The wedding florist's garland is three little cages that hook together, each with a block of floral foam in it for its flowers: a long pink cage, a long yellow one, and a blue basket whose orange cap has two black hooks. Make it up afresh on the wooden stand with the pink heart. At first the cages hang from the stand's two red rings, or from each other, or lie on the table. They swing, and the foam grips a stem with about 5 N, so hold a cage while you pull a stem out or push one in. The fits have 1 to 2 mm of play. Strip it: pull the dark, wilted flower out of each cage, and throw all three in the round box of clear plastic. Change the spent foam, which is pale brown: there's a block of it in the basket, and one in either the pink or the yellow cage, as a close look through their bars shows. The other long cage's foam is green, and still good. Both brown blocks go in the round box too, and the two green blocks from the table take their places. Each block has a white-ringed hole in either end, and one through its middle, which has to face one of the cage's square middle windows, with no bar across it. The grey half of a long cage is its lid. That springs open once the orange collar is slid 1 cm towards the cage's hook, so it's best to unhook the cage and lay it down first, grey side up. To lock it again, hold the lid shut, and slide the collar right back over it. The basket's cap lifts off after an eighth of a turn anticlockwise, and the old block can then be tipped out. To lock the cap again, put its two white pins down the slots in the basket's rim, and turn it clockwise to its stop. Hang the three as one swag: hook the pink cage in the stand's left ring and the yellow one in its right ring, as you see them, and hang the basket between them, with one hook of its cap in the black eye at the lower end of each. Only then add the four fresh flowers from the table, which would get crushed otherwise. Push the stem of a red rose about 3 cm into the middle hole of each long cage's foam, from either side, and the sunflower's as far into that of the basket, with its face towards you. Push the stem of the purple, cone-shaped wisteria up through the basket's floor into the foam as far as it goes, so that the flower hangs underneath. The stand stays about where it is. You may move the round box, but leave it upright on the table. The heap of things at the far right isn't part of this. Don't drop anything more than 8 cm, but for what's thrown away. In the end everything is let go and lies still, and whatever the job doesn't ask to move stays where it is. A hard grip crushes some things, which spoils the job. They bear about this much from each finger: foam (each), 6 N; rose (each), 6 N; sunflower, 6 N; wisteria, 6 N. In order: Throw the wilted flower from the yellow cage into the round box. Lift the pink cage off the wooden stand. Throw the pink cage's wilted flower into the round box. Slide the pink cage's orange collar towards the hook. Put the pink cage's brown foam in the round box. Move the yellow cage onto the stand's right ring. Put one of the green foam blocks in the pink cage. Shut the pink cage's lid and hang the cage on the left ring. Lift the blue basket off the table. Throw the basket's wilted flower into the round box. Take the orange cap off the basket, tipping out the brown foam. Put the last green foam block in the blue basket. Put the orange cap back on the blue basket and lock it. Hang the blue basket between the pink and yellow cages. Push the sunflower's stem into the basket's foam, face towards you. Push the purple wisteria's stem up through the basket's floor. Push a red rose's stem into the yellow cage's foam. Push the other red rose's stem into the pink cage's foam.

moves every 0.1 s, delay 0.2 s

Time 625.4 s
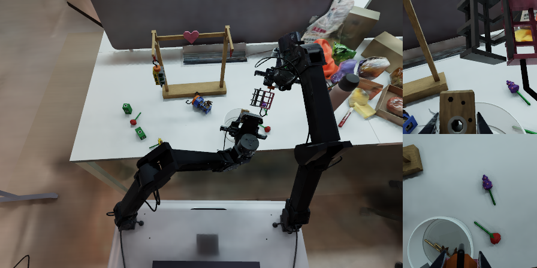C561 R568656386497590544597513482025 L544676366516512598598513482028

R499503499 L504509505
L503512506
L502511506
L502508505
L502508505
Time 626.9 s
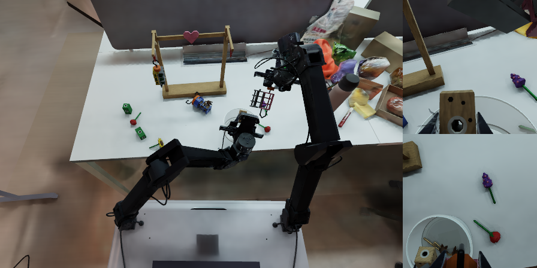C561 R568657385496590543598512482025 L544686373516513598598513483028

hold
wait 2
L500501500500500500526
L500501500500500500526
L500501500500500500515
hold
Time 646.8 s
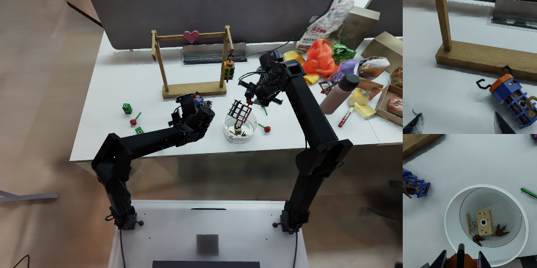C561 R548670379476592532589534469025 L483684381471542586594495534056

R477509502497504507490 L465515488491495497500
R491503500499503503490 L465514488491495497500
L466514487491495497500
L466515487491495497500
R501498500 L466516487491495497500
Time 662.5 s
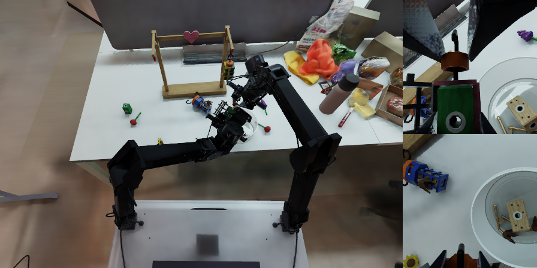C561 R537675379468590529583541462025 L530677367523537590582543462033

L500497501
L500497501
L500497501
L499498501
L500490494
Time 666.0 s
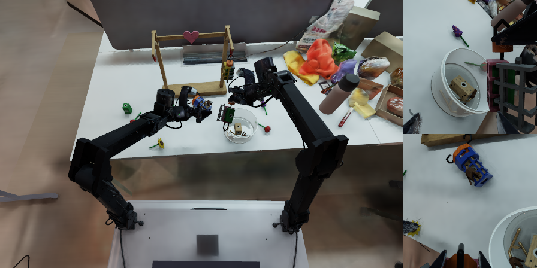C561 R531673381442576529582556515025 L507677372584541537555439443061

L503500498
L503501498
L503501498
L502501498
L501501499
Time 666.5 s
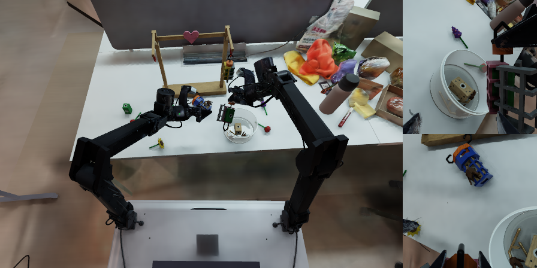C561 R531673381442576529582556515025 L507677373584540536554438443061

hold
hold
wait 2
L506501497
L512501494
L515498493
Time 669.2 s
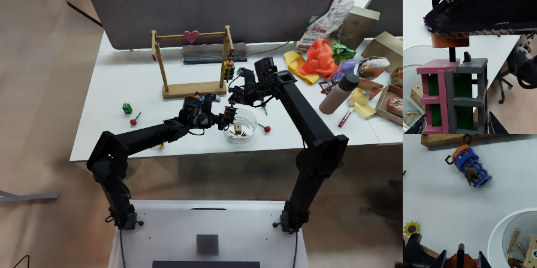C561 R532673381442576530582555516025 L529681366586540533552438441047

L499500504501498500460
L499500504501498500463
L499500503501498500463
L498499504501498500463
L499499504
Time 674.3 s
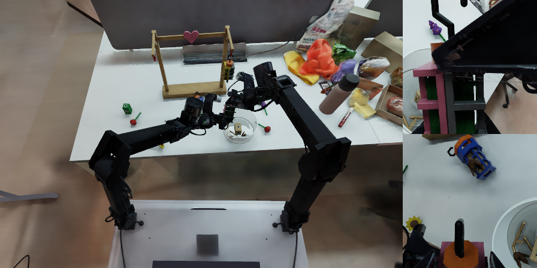C561 R531674377441576528581557515043 L530682367584540537554439442038

R514473511 L500504496
R507483505 L494503508505498503490
R502493501 L487502519513495505490
R499497501 L481494528518491504490
R498496502 L477486531519488503490
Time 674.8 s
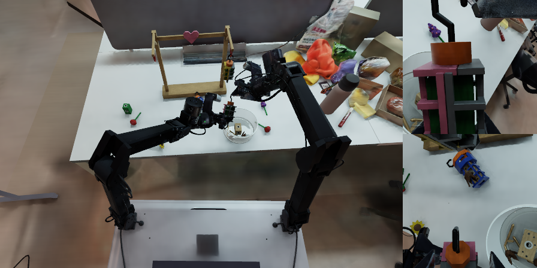C561 R537666382443577529582556513043 L529681368584539538554442440038

R498496502503498500500 L485487520513491501490
R499496502 L485482518513491500490
R499497502 L482478519514490499490
R499498502 L483481517512491500490
L481478518512490499490
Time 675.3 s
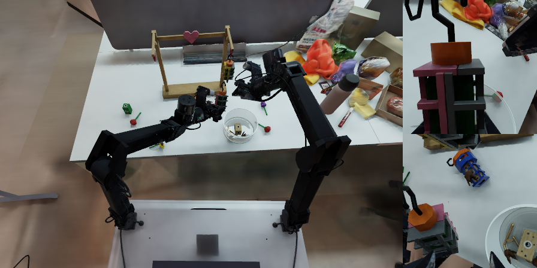C561 R536666382442577528582556514043 L522677378577532555564456437038

L478476518513489499490
L481479515511490499490
L479476515512489499490
L475475515512488499490
L478477513511489499490
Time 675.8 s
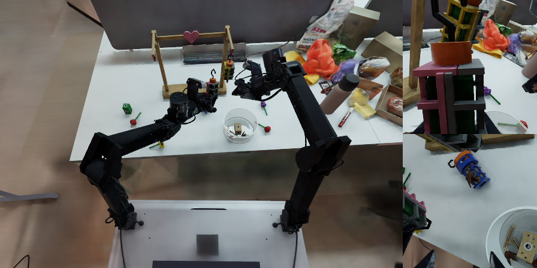C561 R536665382442576529581556515043 L514667386568519571572467439038

L476475511511489498490
L473474511512488498490
L476476509511489498490
L474474508511488498490
L471473507511487497490
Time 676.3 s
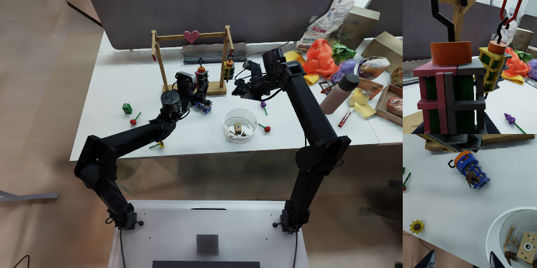C561 R536665382442576529581556515043 L503655392555503583581476447038

L473476506510488497490
L472475504510488497490
L470475503510487497490
L471476502509488497490
L470476500509487497490
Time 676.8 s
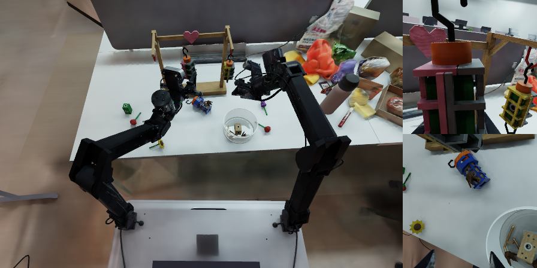C561 R536665382442576529581556515043 L492645395541488590588480457038

L468477499509487497490
L470479499508487497490
L469478496508487496490
L466479495509487496490
L469480495508488496490
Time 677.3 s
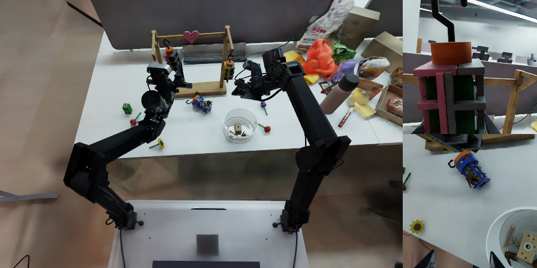C561 R536665382442576529581556515043 L478633395522472593594481472038

L467485495507486496490
L462489495506484495490
L468493496505487496490
L467501498502486497490
L464509501500484498490
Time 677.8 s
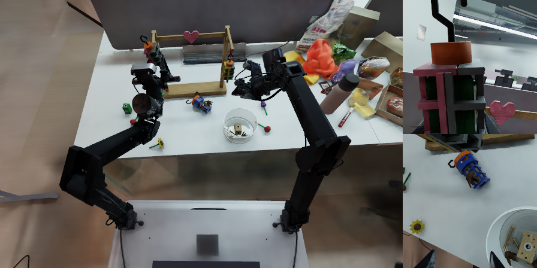C561 R536665382442576529581556515043 L463625392501459591597477489038

L470510501499486498490
L482521507497490502490
L492533513493493505490
L496539516491495507490
L498539515491497507490
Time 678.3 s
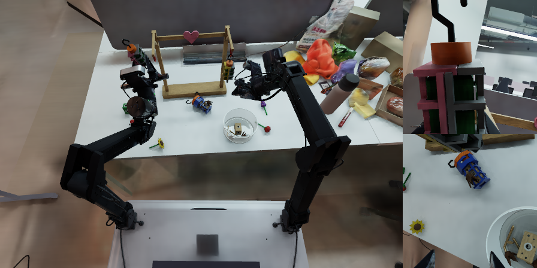C561 R536665382442576529581556515043 L451626392483457589596474506038

L501539514492499507490
L504537513492500508490
L504528509494501506490
L503522507496501506490
L503520507497502505490
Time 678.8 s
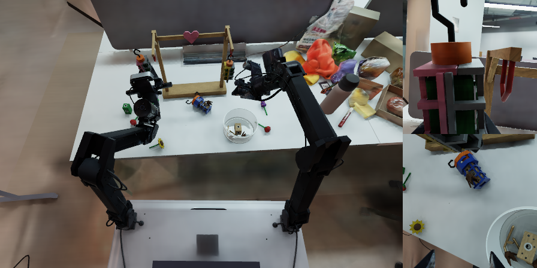C561 R536665382442576529581556515043 L451645400484469594598487513038

L504520507496502505490
L503516506497502505490
L502513505497502504490
L502512504498501503490
L502512504498501503490
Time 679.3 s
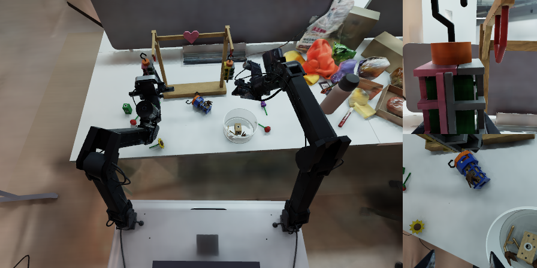C561 R536665382442576529581556515043 L452652403489472595599494510038

L502512504498501503490
L502510503498501503490
L501508503
L500506502
L500504501
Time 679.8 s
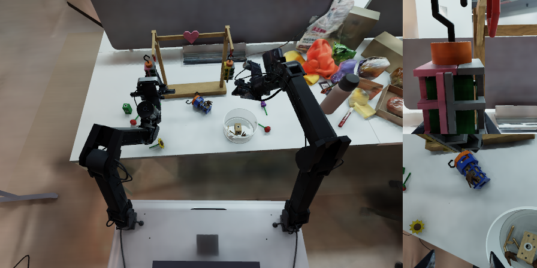C561 R536665382442576529581556515043 L453657404492474596600498508038

hold
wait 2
L504502500499500501490
L507501500498500502490
L508502500
L509503500
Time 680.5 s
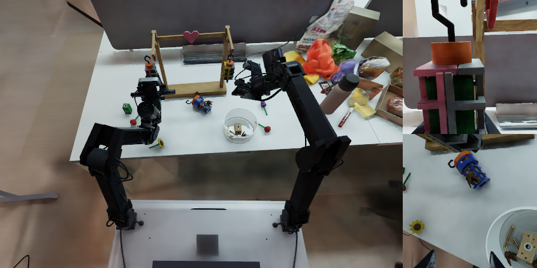C561 R536665382442576529581556515043 L453658404492475596600499508038

L508504501
L507507501
L505508501
L504506500
L502504500
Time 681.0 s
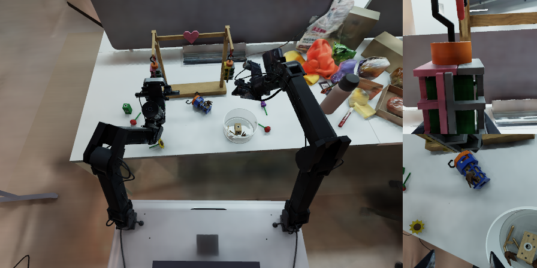C561 R536665382442576529581556515043 L458659405493476597600501507038

L501504500
L500506500
L500506499
L500504499
L499503499
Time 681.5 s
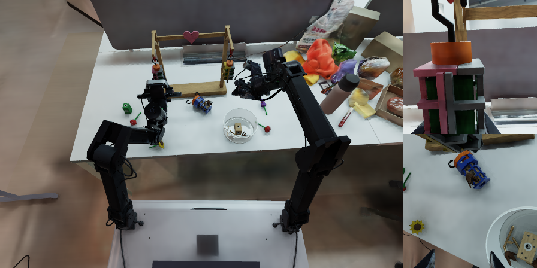C561 R536665382442576529581556515043 L459662405493476597600501508038

L499503499
L499503500
L499502500
L499502499
L499503500
L499502500
hold
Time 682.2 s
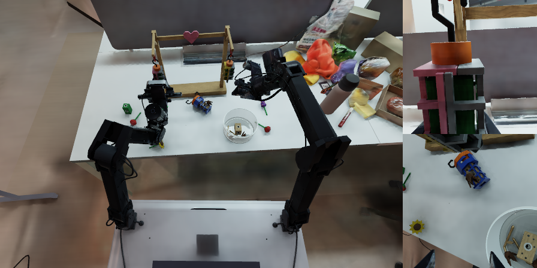C561 R536665382442576529581556515043 L459662405492475597600500508038

hold
hold
L500501500500500500520
L500501500500500500520
L500501500500500500517
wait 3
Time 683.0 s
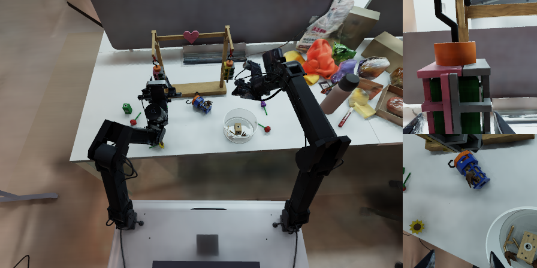C561 R536665382442576529581556515043 L459662405491476597600500509056

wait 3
L501504488
L502507476
L502505469
L500500468
L506505481496499493500
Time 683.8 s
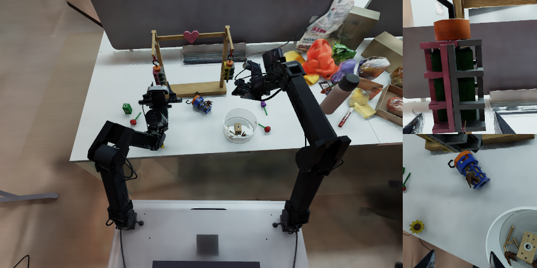C561 R536665382442576529581556515043 L460666399493478597600501507056

L514509493490500488500
L517515499485501485500
L517518501484501485500
L516518502484500485500
L516518502484500485500
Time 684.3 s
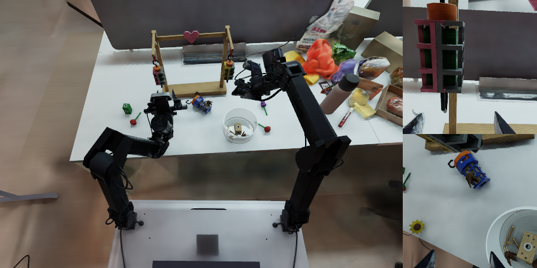C561 R536665382442576529581556515043 L466670393492490599599489506056

L515518502484500485500
L515518502484501485500
L515518502484501485500
L515517502484501484500
L515517502485501484505
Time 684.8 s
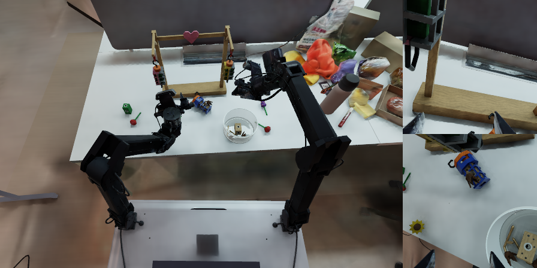C561 R536665382442576529581556515043 L474679394495515599594468510056

L515517502485501485505
L515518503484502485500
L514520503484502485500
L513520503484501486500
L512519504484501486500
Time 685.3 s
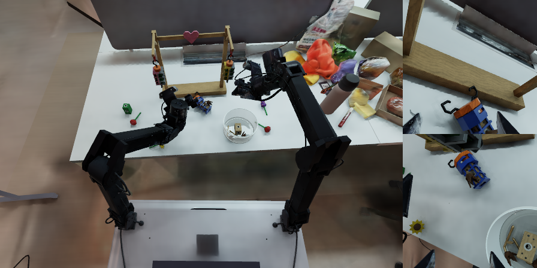C561 R536665382442576529581556515043 L482686395505538592584448517060

L511518505484501486500
L511518505484501486500
L510518506484501486500
L510517506484502486500
L506511503490501491500
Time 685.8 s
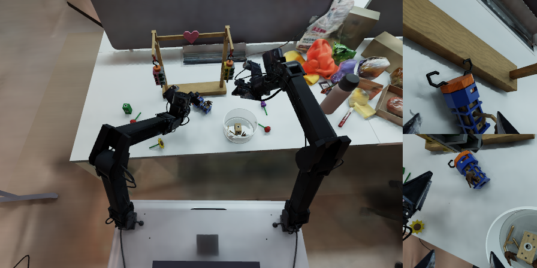C561 R536665382442576529581556515043 L488695398518556581571435529060

L505509502491501492500
L505508504491500492500
L507509504491501491500
L503506502494500495500
L502504502495500496500
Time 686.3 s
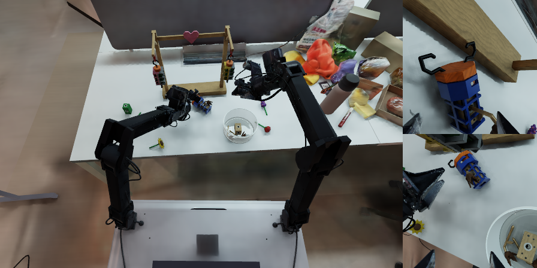C561 R536665382442576529581556515043 L491700400530565570560430539060

L501503504495500496500
L503505504494500495500
L502507503493500495500
L502506503493500495500
L502503501495500496500
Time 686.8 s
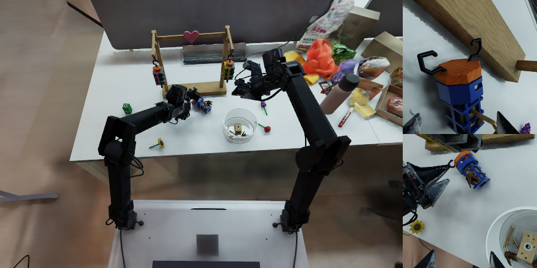C561 R536665382442576529581556515043 L492703402536568564554429545060

hold
hold
hold
hold
hold
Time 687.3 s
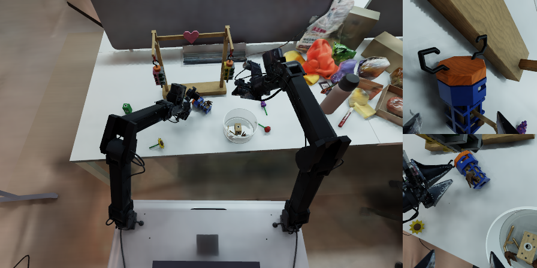C561 R536665382442576529581556515043 L493705403539569560551429548060

hold
hold
L503506507500500501505
L507510512500501501505
L508512511
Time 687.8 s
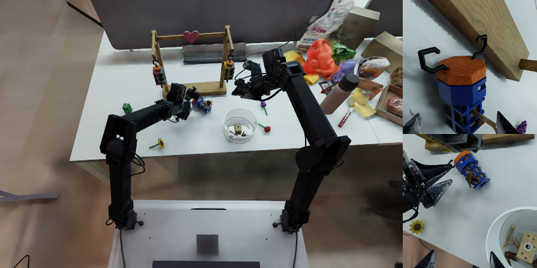C561 R536665382442576529581556515043 L493705403539569560551429549061

L506509506
L505506506
L505505506
L505505506
L504504504
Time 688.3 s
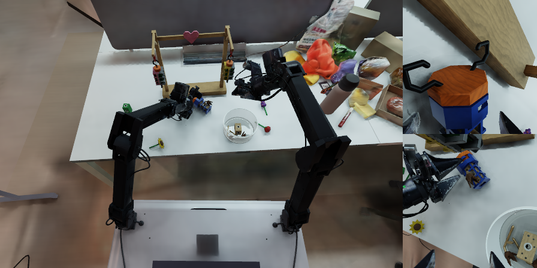C561 R536665382442576529581556515043 L496709407539570559551430549065

L504503504
L503503505
L504504505
L503503504
L502501502501500500460
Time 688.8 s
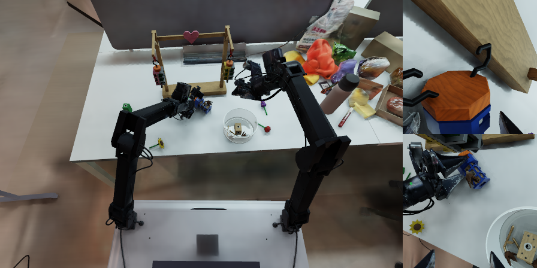C561 R536665382442576529581556515043 L497711409539570559552430549065

L501499501501500500460
L501499501501500500460
L501499500500500500460
L500499500501500500460
L501499500
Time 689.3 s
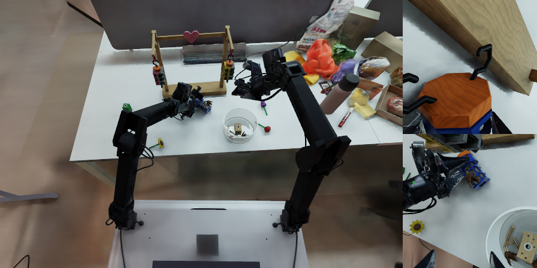C561 R536665382442576529581556515043 L498712410539570559552430549052

L501499501
hold
hold
R504505496506496503500 L500488498
R508509493513492505500 L500477495
R509507493518489507500 L500469492
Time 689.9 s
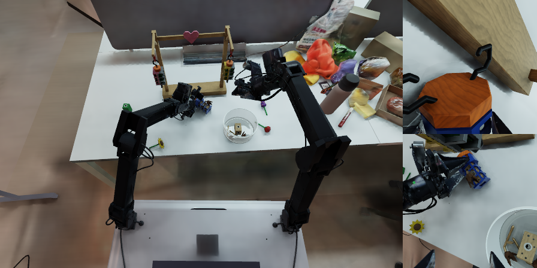C561 R536666382442576529581556516043 L498712410539570560552430549052

R508503495522488507500 L500463494
R506503494522488507500 L500474497
R506504493521488507500 L499488499
R506503493520488507500 L507485493504501504490
R506503493519488506500 L516475487510501508490
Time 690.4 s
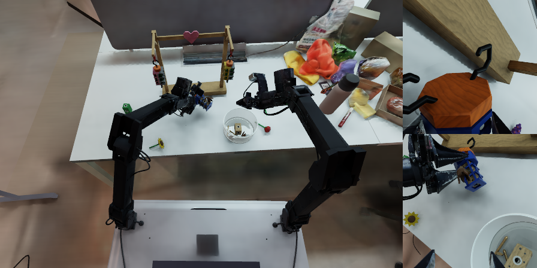C561 R541672377430562537571556541043 L498702408539570560552430548052

R504501495515491505500 L518473486511502507490
R504501494515491505500 L520471486513502507490
R505503492516490506500 L518472486514501510490
R504502493513492505500 L510477492512500508490
R505502492515491505500 L516476489513502508490
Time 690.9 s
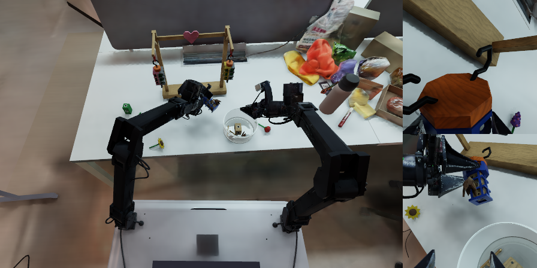C561 R544676374420546539559550563043 L506695401533567567562431538052

R506504491517489506500 L519476486515501510490
R505502493513492505500 L511480491512499508490
R504503492514491505500 L516479488513501507490
R506506490516490505500 L517479487515501510490
R505505492512492504500 L510482493513499508490
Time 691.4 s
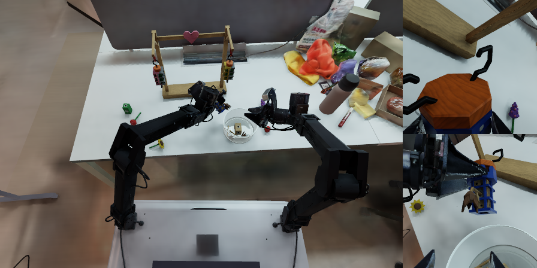C561 R547679372413533537549541577043 L515688395527559576572435524052

R501500496506495502500 L514484490512501506490
R499498497503497502500 L512486491512501507490
R499499497 L509485493512499507490
R499499498 L508487494508500504490
R500500498 L505491496507499504490
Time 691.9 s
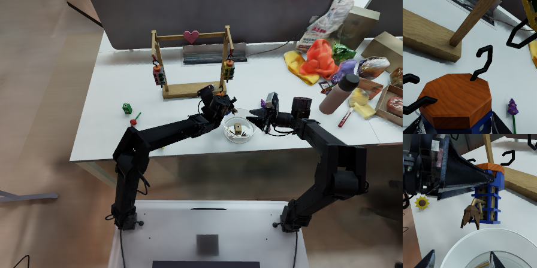C561 R549680369409524534540530587043 L523683389522547585582444510052

L504495497507499504490
L505495497507499504490
L506496496505500503490
L504496497505500503490
L503496498505499503490
